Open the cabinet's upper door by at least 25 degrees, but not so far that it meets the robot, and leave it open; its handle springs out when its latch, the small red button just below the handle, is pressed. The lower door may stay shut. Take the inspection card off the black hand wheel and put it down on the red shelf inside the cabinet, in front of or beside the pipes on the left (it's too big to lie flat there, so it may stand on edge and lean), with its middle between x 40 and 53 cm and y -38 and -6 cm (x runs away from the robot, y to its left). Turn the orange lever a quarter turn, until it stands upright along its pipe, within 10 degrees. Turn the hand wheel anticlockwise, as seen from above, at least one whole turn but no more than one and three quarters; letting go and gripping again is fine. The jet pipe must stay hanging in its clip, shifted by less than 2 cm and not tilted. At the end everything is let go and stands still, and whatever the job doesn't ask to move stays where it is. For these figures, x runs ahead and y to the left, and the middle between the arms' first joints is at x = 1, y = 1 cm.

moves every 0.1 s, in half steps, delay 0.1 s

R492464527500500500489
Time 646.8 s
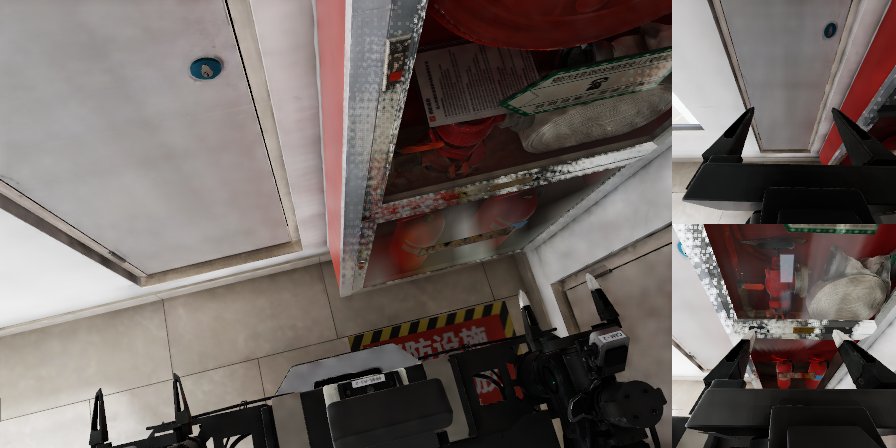C572 R588697289476503597597498524101 L430696254479501598598500521101

R487430552500500500489
R479428579492500498483
R473436594490500498488
R464428582498494498483
R453418564507488497488
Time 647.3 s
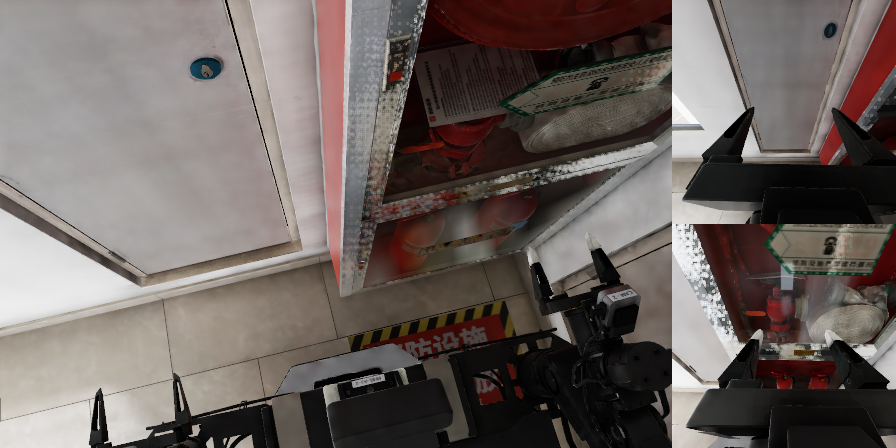C572 R583678303475498597597498525077 L430696254479501598598500521101

R446408550516486499484
R441406546518484500489
R431412544518484502483
R429412544518486504488
R417420541517484506483
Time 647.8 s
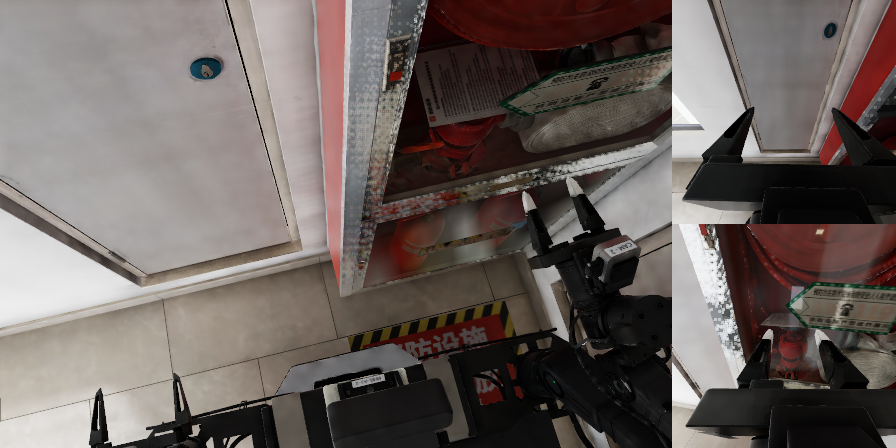C572 R570654314465481592594495535051 L430696254479501598598500521101

R413424541517486506488
R403434534517484508482
R397436531516484510487
R405454522510486508481
R417470517508488508487
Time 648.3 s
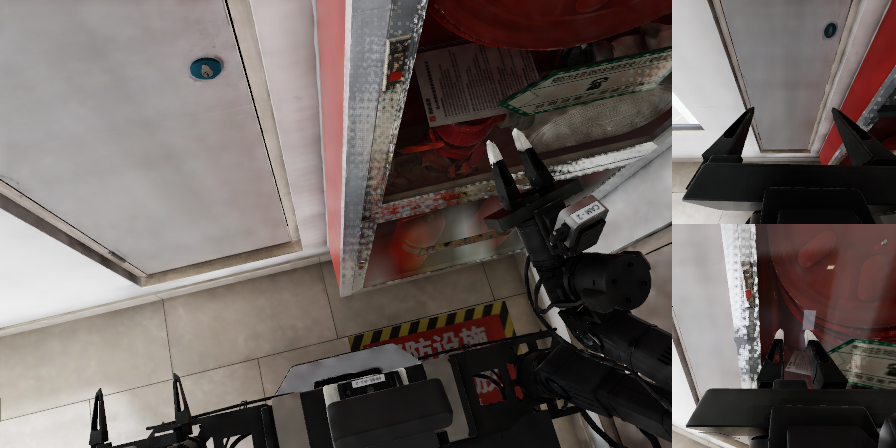C572 R550634321457462582589496545022 L430696254479501598598500521101

R426476511509490506494
R445486509505494503500
R452492504503494505487
R457492501503494505487
R457494499502494502500
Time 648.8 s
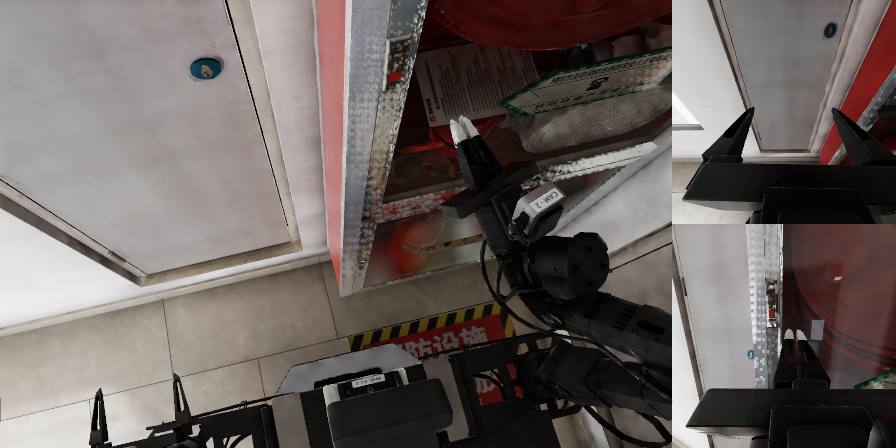C572 R536627322454454576586498551001 L430696254479501598598500521101

R465496501502496502500
R471496500502498502500
R477498501502498502500
R480498500
R480500500502498502500
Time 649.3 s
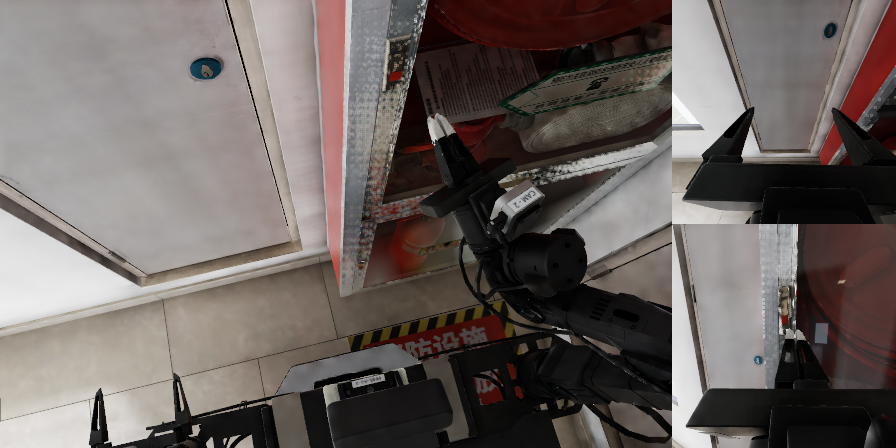C572 R530625322453451573585499553000 L430696254479501598598500521101

R480500500
R479502502500498500500
R485500501
R492502500
R494502501
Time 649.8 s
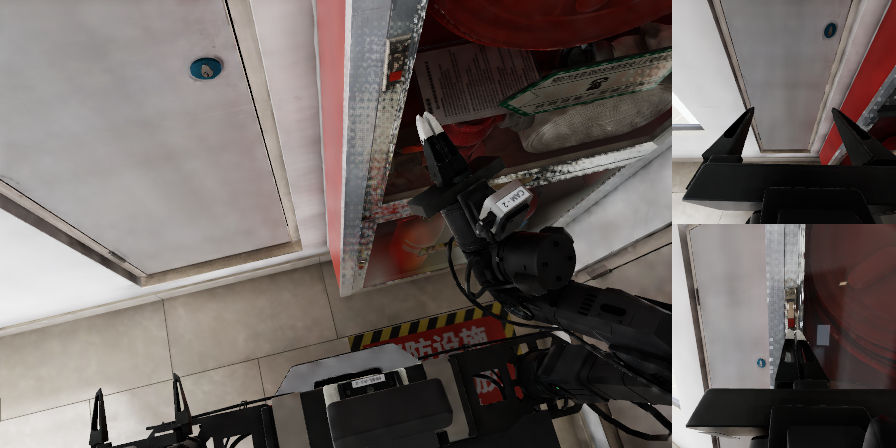C572 R527624322453449572584500554000 L430696254479501598598500521101

R496504501
R496504501
R496504501
R496504499
hold
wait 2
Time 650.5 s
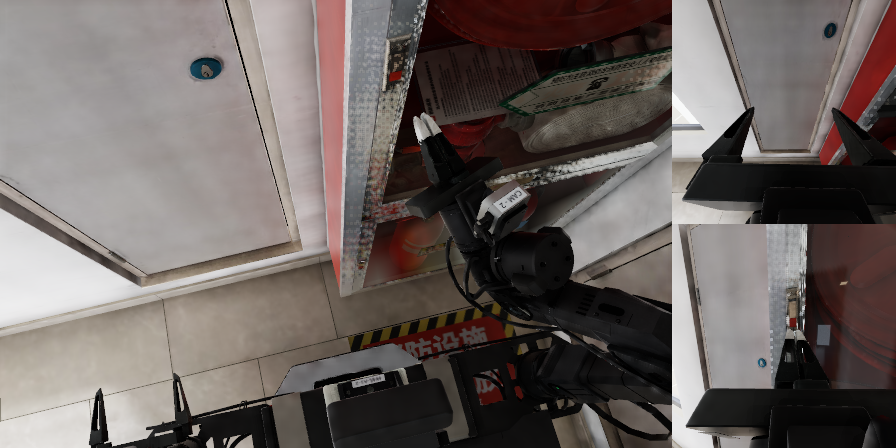C572 R526624322453449572584500555000 L430696254479501598598500521101

hold
R484494515
R467486530
R461484537
R463488537
R474492533
R483496531
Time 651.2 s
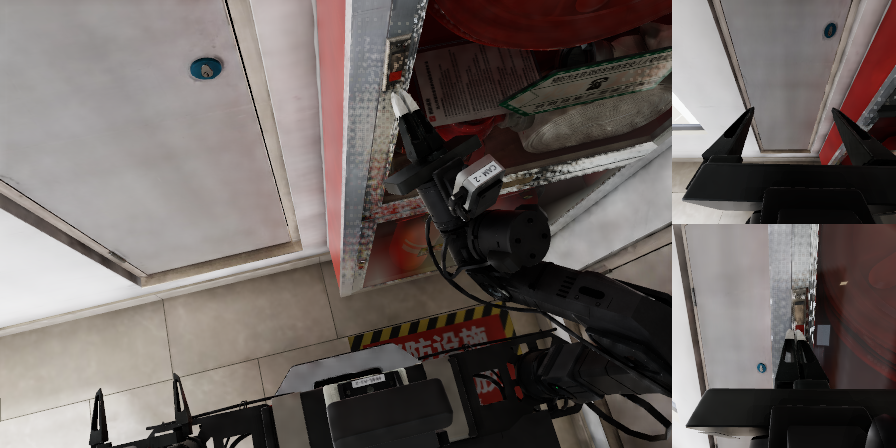C572 R519621328453450572584500554000 L430696254479501598598500521101

R490500528
R492500527
R496500518
R500502510
R507506487
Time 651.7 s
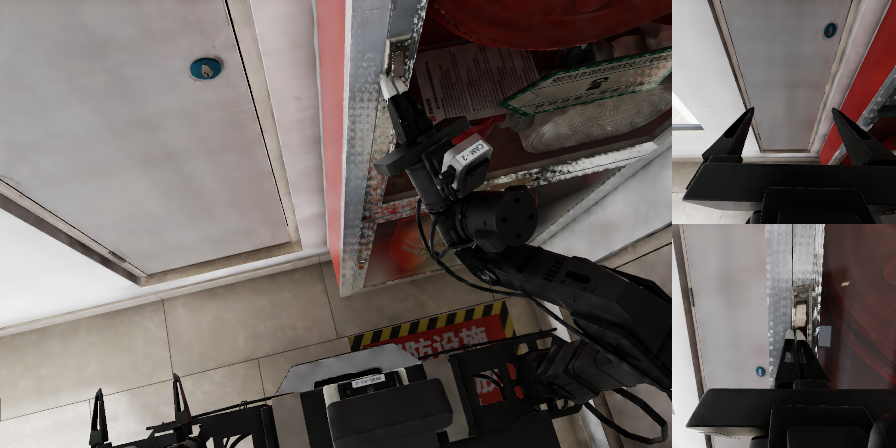C572 R517620333452449572584499555000 L430696254479501598598500521101

R511510470
R514506462498500500514
R517494461502498502508
R519472469502500502526
R517460479502500502521
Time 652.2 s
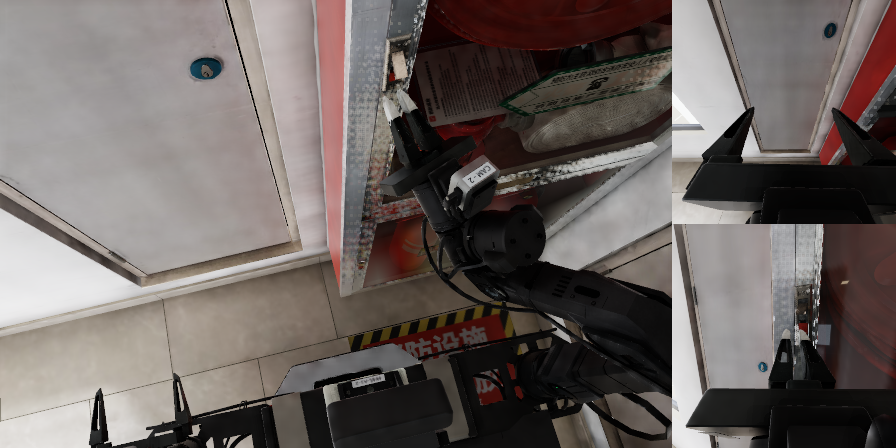C572 R519622327452450573584500555013 L430696254479501598598500521101

R511454494502500502520
R505456507502500502510
R499472514
R499486514
R495498515
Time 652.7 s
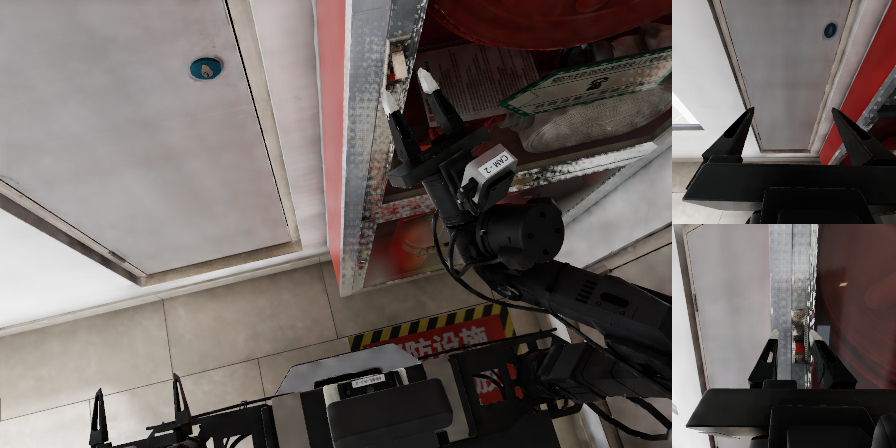C572 R520614327453449573584500554037 L430696254479501598598500521101

R494500517
R495498515500500500494
R495498513500500500494
R496500509
R499500504
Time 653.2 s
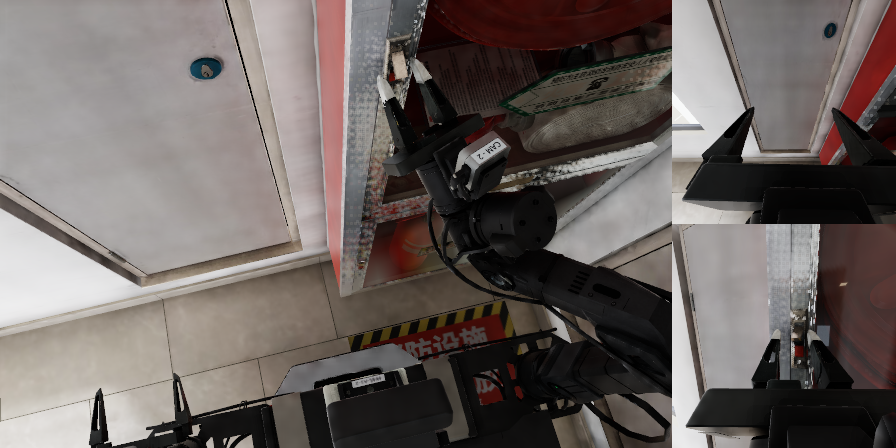C572 R519614330453450573584500554032 L430696254479501598598500521101

hold
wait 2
R503496503500498502495
R505494505500498502495
R503494505502500500470
R502496500502500500472
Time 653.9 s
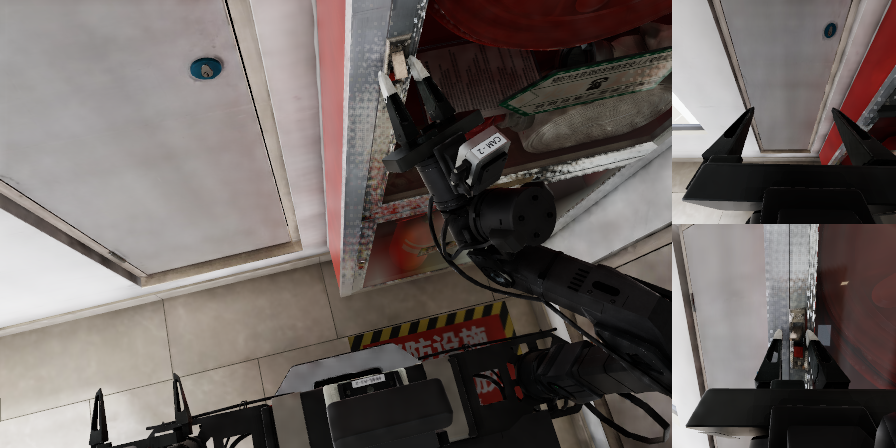C572 R519614331453450573584500555022 L430696254479501598598500521101

R500498498500500500484
R500498500500500500484
R500498498500500500484
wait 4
R502500490502498500490
R506500481502494500490
R511498457502488500490
R519498441503484503490
R524498427505480505490
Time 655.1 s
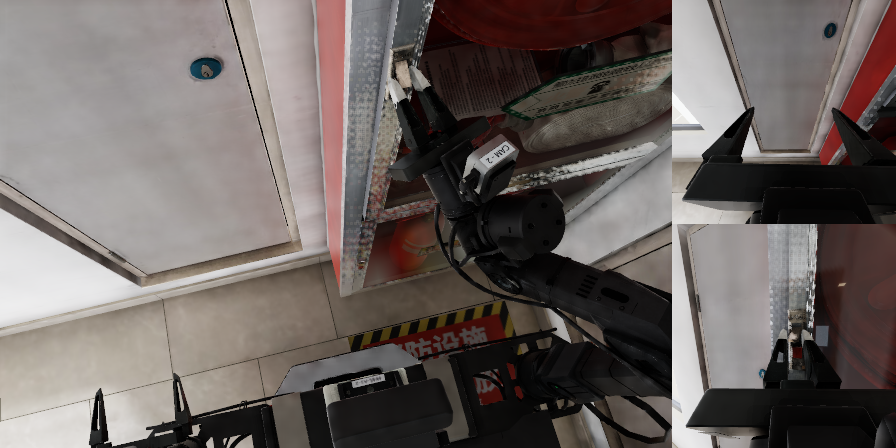C572 R521614327450449570582500557017 L430696254479501598598500521101

R527498422503480505490
R524498438503484503490
R523496442503484503490 L497474516498500508494
R525496440503482505490 L493450533496500518494
R530496435503480505490 L493442541494500519500
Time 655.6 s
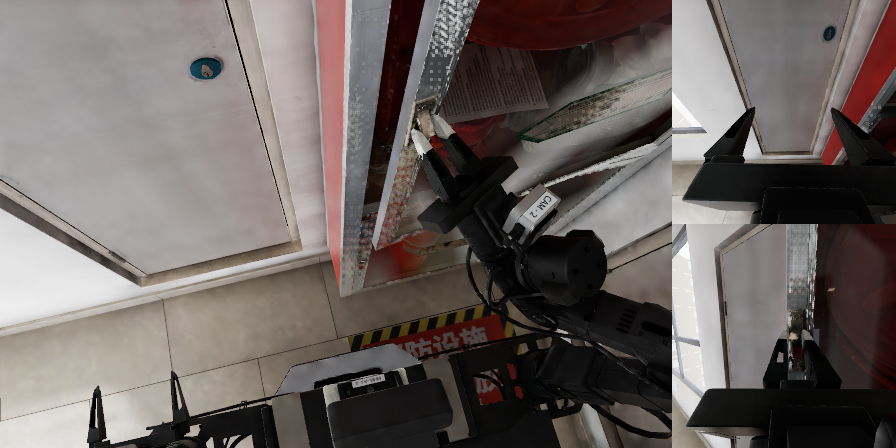C572 R526614312443446562574499567017 L429692256479499598598505521097

R523496450503484505490 L496462530495500511500
R525496452503486505490 L492464535495500513494
R528498447503484505490 L489458549494500517494
R534496436503480507490 L489454559494502519500
R527496451501484504490 L491468543495500513500
